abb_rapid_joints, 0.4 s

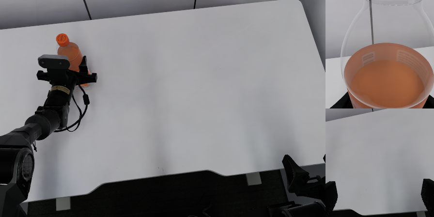R joints 6 11 -37 0 65 12, 116 -300 288, 83 9 -55, -2 -98 -19, 92. L joints -10 113 -54 1 -35 0, 511 224 128, 91 -16 -37, -18 -98 0, 60. Camera 24 22 953, 35 -4 -94, -13 -99 0
T_ROB_R: MoveAbsJ [6.1,10.9,-36.9,-0.4,65.1,12.1], vmax, fine, tool0;
T_ROB_R: g_MoveTo 92.2;
T_ROB_L: MoveAbsJ [-9.7,113.3,-53.8,0.9,-35.0,0.2], vmax, fine, tool0;
T_ROB_L: g_MoveTo 60.1;

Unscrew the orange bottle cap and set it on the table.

T_ROB_R: MoveAbsJ [18.0,43.3,-59.4,1.3,66.8,48.5], vmax, fine, tool0;
T_ROB_R: g_MoveTo 80.4;
T_ROB_L: MoveAbsJ [-17.1,104.9,-49.8,-0.4,-33.5,11.2], vmax, fine, tool0;
T_ROB_L: g_MoveTo 19.4;
